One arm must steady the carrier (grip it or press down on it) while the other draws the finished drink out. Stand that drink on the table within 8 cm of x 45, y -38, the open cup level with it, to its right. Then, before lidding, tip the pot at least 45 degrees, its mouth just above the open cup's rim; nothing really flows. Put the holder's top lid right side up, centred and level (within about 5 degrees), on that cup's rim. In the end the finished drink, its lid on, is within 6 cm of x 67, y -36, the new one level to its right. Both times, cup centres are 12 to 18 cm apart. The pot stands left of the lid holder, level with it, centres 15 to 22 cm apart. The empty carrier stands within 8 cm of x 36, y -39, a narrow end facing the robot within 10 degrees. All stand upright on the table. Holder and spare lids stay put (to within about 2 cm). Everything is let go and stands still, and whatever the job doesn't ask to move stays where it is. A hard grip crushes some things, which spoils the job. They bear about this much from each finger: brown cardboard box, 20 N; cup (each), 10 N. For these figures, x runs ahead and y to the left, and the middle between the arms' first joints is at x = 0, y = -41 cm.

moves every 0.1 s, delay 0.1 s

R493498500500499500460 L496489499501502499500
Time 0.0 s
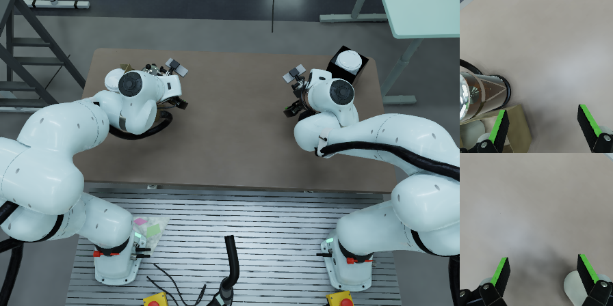C565 R560767426483585549577481561089e606658302 L449768431517586547584512448090e401658308

R486496499500498501460 L492479499502505497500
R479495499500497501460 L487469496502507495500
R478495499499497502460 L486468494502508495500
R477495500499497501460 L487467496502508495500
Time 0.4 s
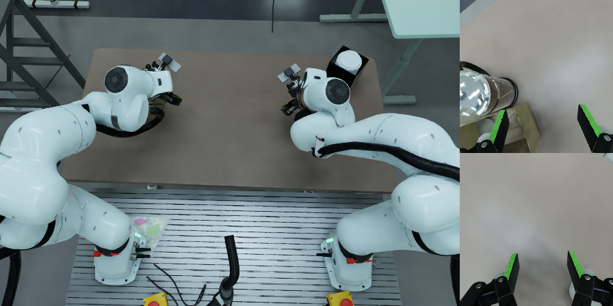C565 R556766425481585549576481563068e606658302 L446761431523584548582511443090e395658304

R486496500499498501460 L493480497501505497500
R487497500500498501460 L493480498501505497500
R484496499500498501461 L491475498502507496500
R476494499499497502470 L486464497502509494500
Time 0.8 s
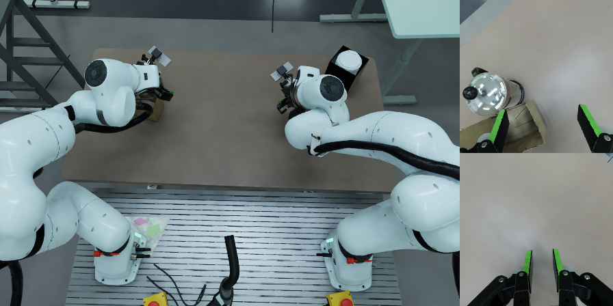C565 R548764425477585548573483566026e606658304 L442749430532581549576508436090e385661296

R485497500499498501479 L490478495501506496500
R484496500499498501489 L491482498501506497500
R480495499500497501500 L488479500503508496500
R476494499500497501500 L484473499502508494500
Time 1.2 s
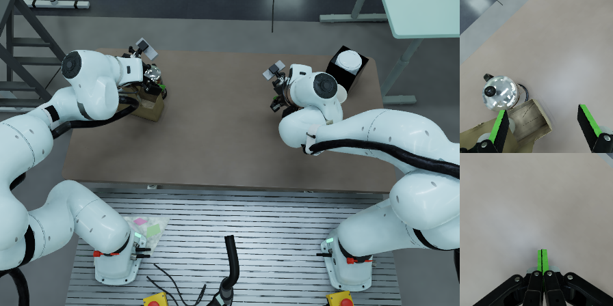C565 R540762425474585546571484568000e605657305 L437739429541578547570506429090e376665290

R475494500499497502500 L479479497503510493500
R472493500499496502500 L477485500504512493500
R464490499499495502500 L470489503504514491500
R465491499499495502500 L468492501504515491500
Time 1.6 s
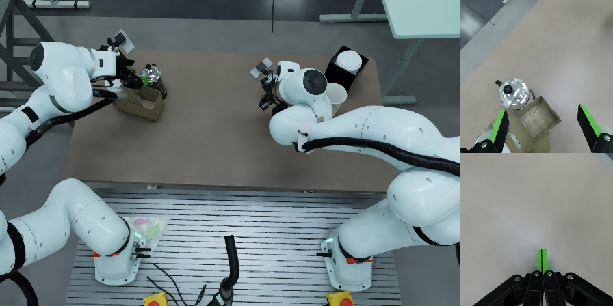C565 R529759425470584544568486572000e603658308 L427731429555571544559504420090e364671288

R466492499499495502500 L469496503504515491500
R466492498499495502500 L471497504504514491500
R466491499499495502500 L472501503504513492500
R466491500500495502500 L472505503504511493500
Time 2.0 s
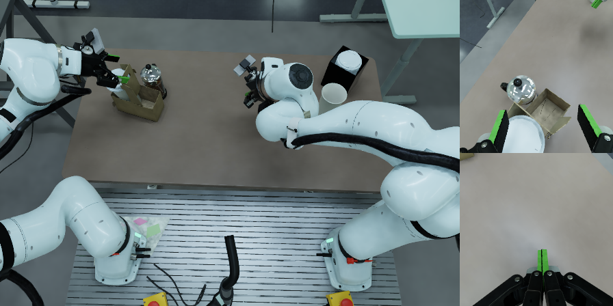C565 R514755424464584542563488577000e600658312 L414729430571561535542503409090e351679290

R466491499499495502500 L474511502503510494500
R466491499499496502500 L475514503503509495500
R466491499499495502500 L478519502502507496500
R466491499500495502500 L478523502502506496500
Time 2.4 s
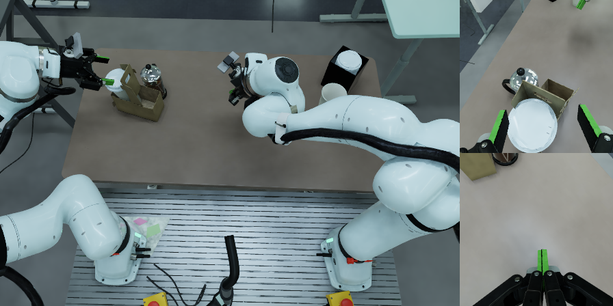C565 R502751424460583539558490581000e597659316 L404733431579554528531504405090e344685294

R466492499499495502500 L479525502502506497500
R466491499499495502500 L479525503502506497500
R466491499499495502500 L480526503502505497500
R466491500499495502500 L479526502502505497500
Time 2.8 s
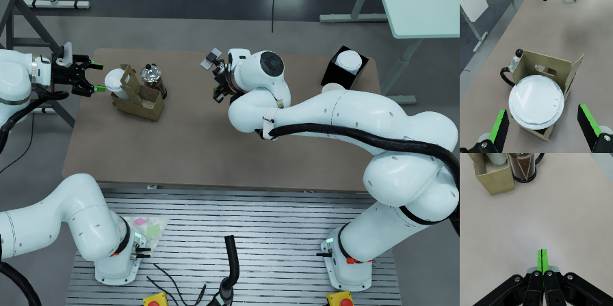C565 R486747423454582535552492585000e592660321 L395744432584549523523505403090e338691299

R465491499499495502500 L478527501501505497500
R465490500499495502500 L479526502501506497500
R466491499500495502500 L488515503501504498500
R466491499500495502500 L496504502
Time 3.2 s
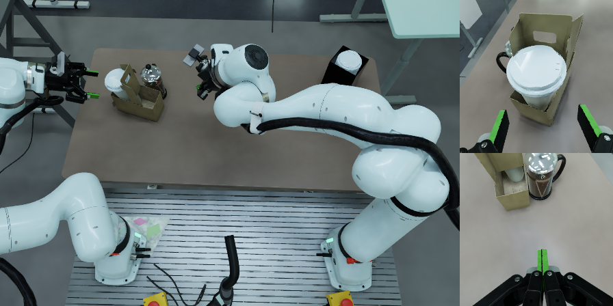C565 R472743423449581531546494589000e586663326 L386755433587545518517506402090e333697304

R466491499499495502500 L501498499
R465491500499495502500
R465491500499495502500
R465491499499495502500
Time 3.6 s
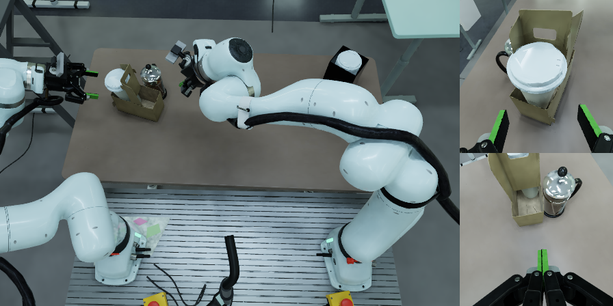C565 R460740422446579527540496592000e582665331 L386755433588545517516506401090e332698305

R466491499499495502500
R466490500500495502500
R466491500500495501500
R465491499500495501500
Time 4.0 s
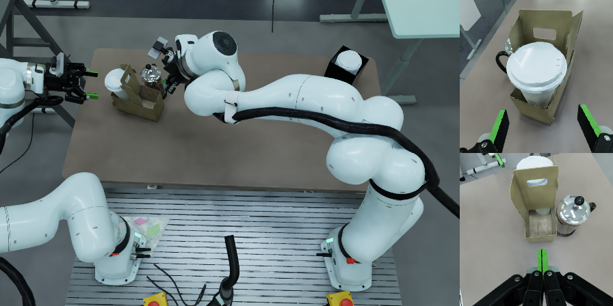C565 R444736422441577522533498594000e575671337 L386755433588545517516506402090e332698305

R465490500499495502500
R466490500499496502500
R480495500
R482495500500498501500
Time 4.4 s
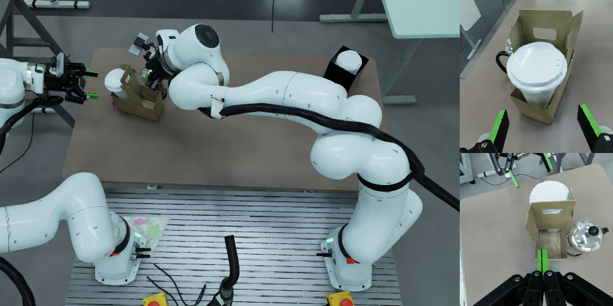C565 R431732421438576518527499596000e568677342 L386755433588545517516506402090e332698305

R482495500500497501500
R477494500500496501500
R486498501
R491497501
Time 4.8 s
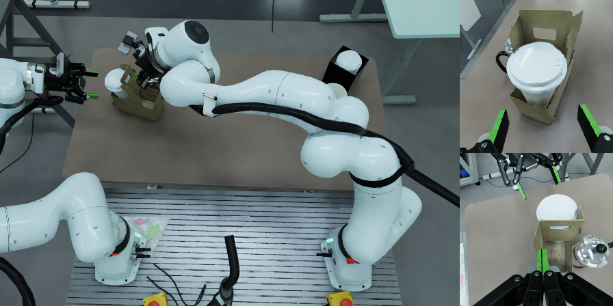C565 R424730421436575515523499597000e563682345 L386755433588545517516506402090e332698305

R491496499500499500500
R488496500
R491499502500499501500
R493499501
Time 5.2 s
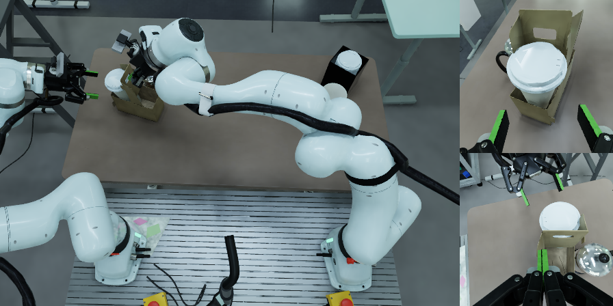C565 R420729421435575515521500598000e560685346 L386755433588545517516506402090e332698305

R493498499500498500500
R491497499
R492498501
R496499502
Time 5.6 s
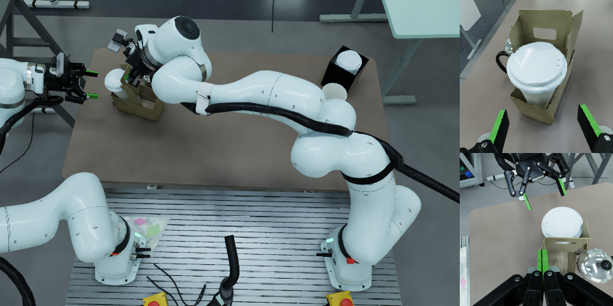C565 R417728421435575513520500598000e558687347 L386755433588545517516506402090e332698305

hold
hold
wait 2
R497504501500500501500 L506503503
R494509501 L512506505500502500500
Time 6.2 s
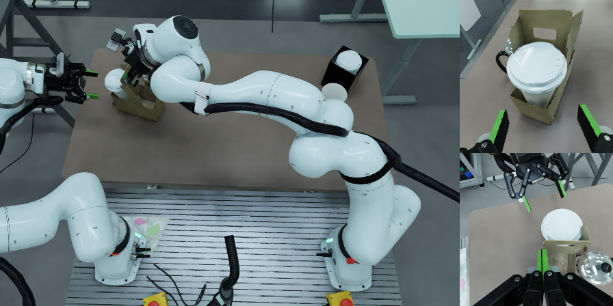C565 R416728421435575513520500598000e557689347 L386755433588545517516506402090e332698305

R490516501 L522511508
R489517501 L523513509500503500500
R491510501 L517510507
R496504501 L513508504
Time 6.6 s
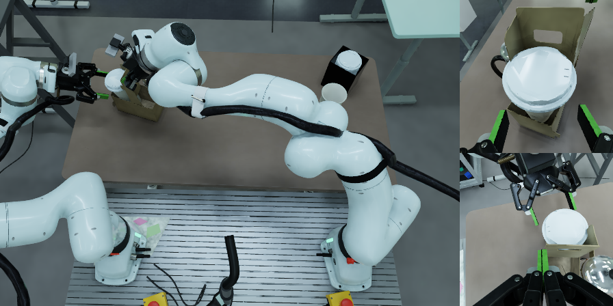C565 R413734421434574513520500598000e555692348 L394759435588545515513506401090e331699310

R499502501 L511506502
R500503500 L513507501
R500503500 L510506503
R500502500 L507505503
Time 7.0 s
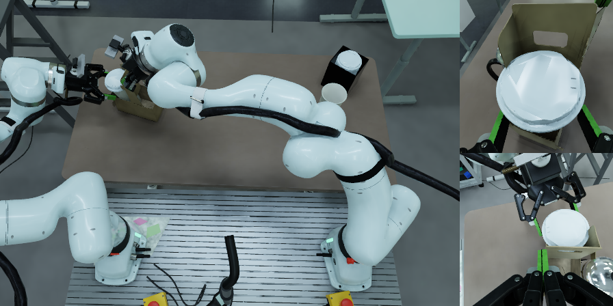C565 R413735422434574513520500598000e554693349 L400762436588546514513506401090e331700312

L505503501
R500502500 L505503501
R500504500 L505503501
R500505500 L506504502
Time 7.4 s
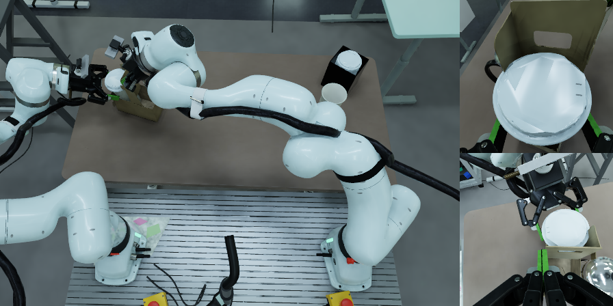C565 R412735422434574513520500598000e554693349 L402763437588546514513506401090e331700314

R500506500 L506504502
R500506500 L503502501
R501506500
R501506500
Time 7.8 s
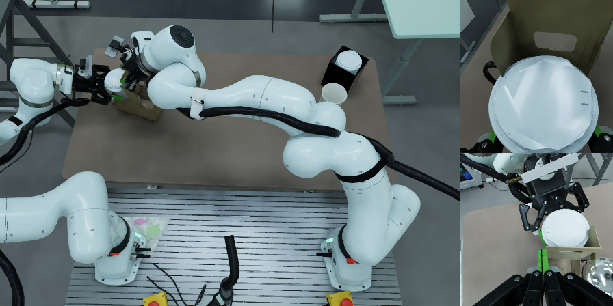C565 R412735422434574514520500598000e554693349 L404764438588545514513506401090e331700315

R501506500
R501506500
R501506500
R501506500
R501506500
R501506500
R501506500
R501506500
R501506500
R501506500
R501506500
R501506500
R501506500 L500500500500500500489
R501506500 L500500500500500500489
R501506500 L500500500500500500492
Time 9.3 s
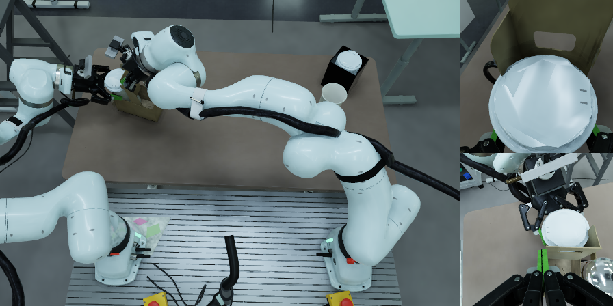C565 R412735422434574514520500598000e554693349 L404764437588545514513506401083e331700314

R501506500
R501506500
R501506500
R501506500
R501506500
R501506500
R501506500
R501506500 L500498499
R501506500 L500496498
R501506500 L498491496501500499500
R501506500 L497488495502500499500
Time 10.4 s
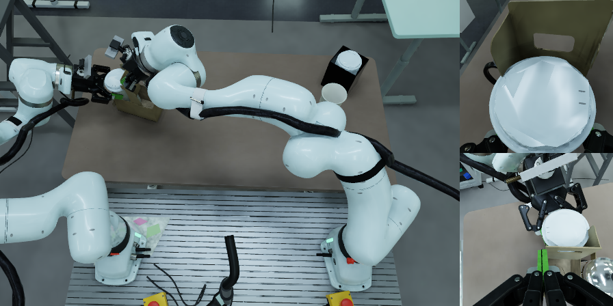C565 R412735422434574514520500598000e554693349 L404763437588545514512507401079e331700314

R501506500 L497481495
R501506500 L498476496501500499500
R501506500 L499470497
R501506499 L499468497
